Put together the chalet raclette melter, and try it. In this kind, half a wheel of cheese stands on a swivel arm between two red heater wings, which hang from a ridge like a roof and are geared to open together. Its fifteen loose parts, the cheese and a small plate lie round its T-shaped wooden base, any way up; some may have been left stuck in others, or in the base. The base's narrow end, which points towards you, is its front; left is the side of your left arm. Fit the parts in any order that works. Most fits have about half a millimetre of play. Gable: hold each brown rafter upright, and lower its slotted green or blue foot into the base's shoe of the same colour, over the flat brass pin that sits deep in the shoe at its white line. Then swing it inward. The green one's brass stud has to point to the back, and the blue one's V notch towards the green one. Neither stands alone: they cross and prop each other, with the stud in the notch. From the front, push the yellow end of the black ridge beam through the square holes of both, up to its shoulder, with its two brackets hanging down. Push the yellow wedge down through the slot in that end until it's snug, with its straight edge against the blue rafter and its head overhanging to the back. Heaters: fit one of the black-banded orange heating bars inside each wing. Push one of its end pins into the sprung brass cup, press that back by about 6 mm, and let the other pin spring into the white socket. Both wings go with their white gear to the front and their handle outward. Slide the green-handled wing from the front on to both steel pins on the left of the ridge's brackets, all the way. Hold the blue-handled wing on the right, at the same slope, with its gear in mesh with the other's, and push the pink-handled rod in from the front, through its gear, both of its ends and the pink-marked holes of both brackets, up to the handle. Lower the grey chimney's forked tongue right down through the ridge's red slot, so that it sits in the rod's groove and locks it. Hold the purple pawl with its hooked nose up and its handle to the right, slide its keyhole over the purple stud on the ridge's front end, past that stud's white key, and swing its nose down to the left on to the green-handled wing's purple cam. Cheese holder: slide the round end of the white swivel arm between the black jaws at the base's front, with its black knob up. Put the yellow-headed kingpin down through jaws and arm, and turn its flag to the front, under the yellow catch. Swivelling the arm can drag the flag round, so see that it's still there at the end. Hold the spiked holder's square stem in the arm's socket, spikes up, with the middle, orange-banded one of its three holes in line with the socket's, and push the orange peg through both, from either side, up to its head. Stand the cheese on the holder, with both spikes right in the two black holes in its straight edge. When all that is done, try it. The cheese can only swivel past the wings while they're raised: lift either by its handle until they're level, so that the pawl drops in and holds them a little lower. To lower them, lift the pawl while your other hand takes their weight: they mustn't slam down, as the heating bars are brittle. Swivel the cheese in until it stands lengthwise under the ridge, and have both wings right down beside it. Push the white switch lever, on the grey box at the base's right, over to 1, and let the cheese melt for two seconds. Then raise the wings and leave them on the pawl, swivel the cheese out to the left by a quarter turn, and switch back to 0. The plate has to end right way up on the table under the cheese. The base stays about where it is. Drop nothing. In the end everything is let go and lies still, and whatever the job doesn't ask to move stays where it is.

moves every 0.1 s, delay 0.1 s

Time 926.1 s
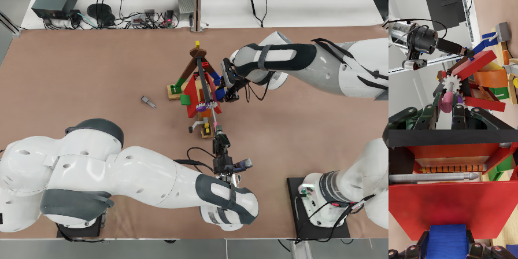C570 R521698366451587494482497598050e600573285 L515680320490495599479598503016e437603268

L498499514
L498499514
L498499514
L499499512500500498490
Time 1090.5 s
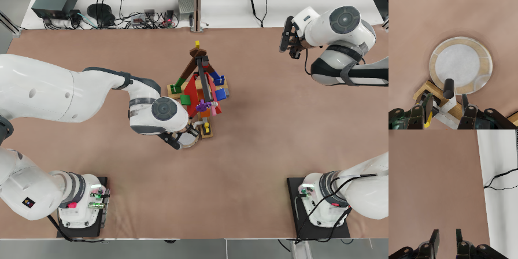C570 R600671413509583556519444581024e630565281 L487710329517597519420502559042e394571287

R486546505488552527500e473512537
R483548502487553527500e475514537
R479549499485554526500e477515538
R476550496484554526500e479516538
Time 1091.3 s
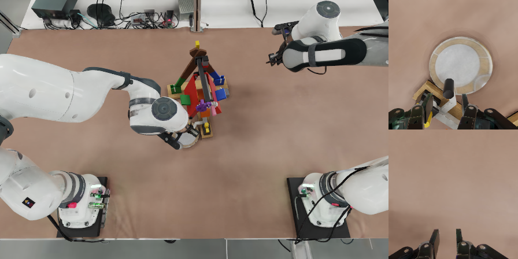C570 R589695406495598521599501516024e620570295 L487710329517597519420502559042e394571287

R457543488477549521500e487520536
R455540488476547520500e489520535
R454537489475546519500e491521534
R454533490475544518500e492521533
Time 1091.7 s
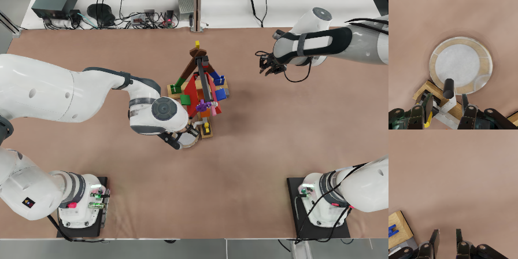C570 R578705400478597506591523465024e618574301 L487710329517597519420502559042e394571287

R453529491474541517500e493521532
R454526492474538516500e494521530
R455522494475536515500e495520529
R457520496475533514500e496520527
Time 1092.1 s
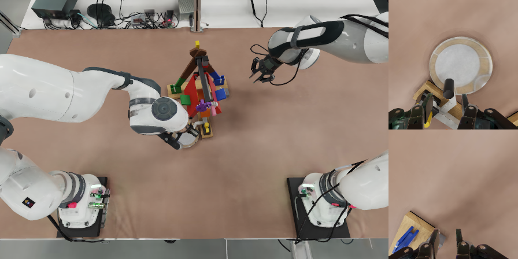C570 R565710395460591496563525427024e617578307 L487710329517597519420502559042e394571287

R459517497476530513500e497519526
R462515498478527512500e498518524
R466513499480523511500e498517522
R470512500482520510500e498516520
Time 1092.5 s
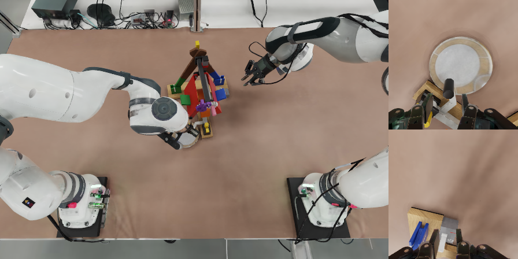C570 R554712393445583492536515408024e616580311 L487710329517597519420502559042e394571287

R475511501484517508500e498515519
R480511502486513506500e498514517
R484511502489509504500e498513515
R488511503492506503500e498511514
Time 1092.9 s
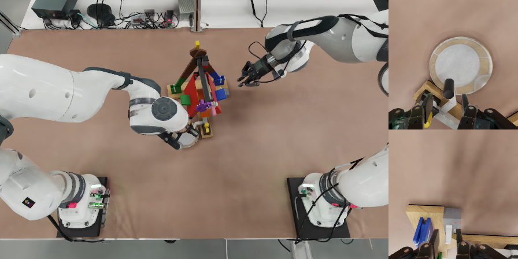C570 R549713392438578491521506402024e616582313 L487710329517597519420502559042e394571287

R490511503494504502500
R491511502494503501500
R492511502495503501500
R492511502495503501500
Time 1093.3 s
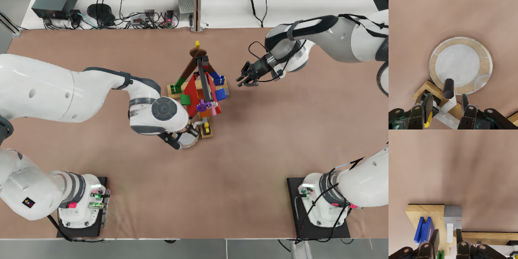C570 R548713393437577491519505402024e616582314 L487710329517597519420502559042e394571287

R492511502495503501500
R493511502495502500500
R493511502495502500500
R493511501495502500500
R493512501495502500500
R493512501495502500500
R493512501495502500500
R493512501495502500500
R493512501495502500500
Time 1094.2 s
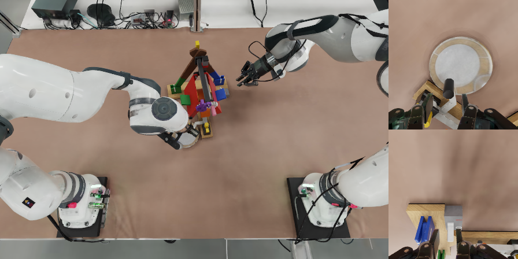C570 R548712393436577491518504402024e616583314 L487710329517597519420502559042e394571287

R494511501496502500500
R496509501
R499505501
hold
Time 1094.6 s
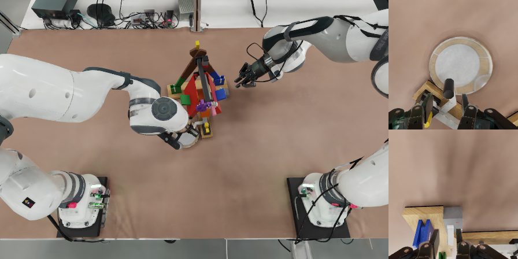C570 R546715393436576490517501401024e616584316 L487710329517597519420502559042e394571287

hold
R501498500
hold
hold
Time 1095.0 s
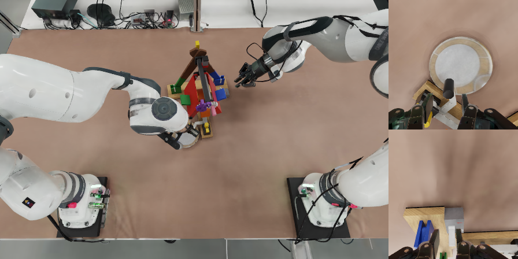C570 R546715393436576490516500401024e615585317 L487710329517597519420502559042e394571287

hold
hold
hold
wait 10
R500500499500499500483
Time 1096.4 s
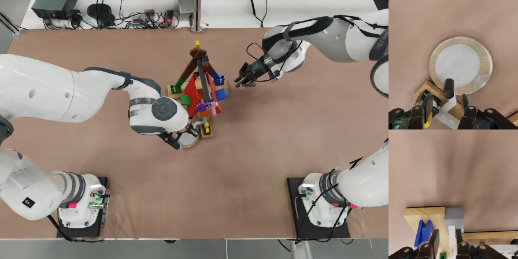C570 R546715393436576490516500401024e616585317 L487710329517597519420502559042e394571287

R500500498500499500483
R500500499500500500484
hold
hold
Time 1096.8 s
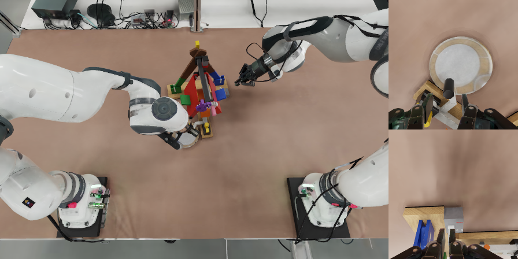C570 R546715393436576489517500401007e616585317 L487710329517597519420502559042e394571287

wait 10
R489500499
R477499497
R466499495
R459499496
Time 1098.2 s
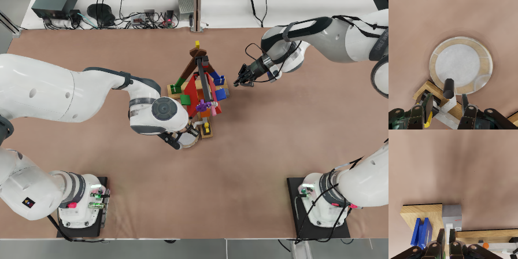C570 R543715392436576489517500401007e615585316 L487710329517597519420503559042e394571287

R455499497
R456500499
R466502503
R471507505
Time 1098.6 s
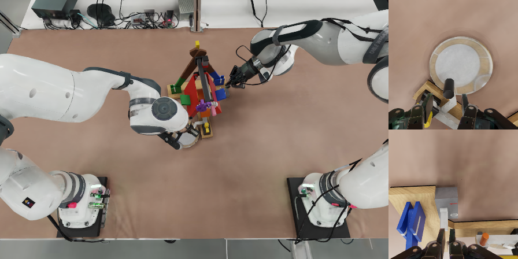C570 R532713388437577488518500402007e612585315 L487710329517597519420503559042e394571287

R475510507
R478512508
R478516508
R480517508
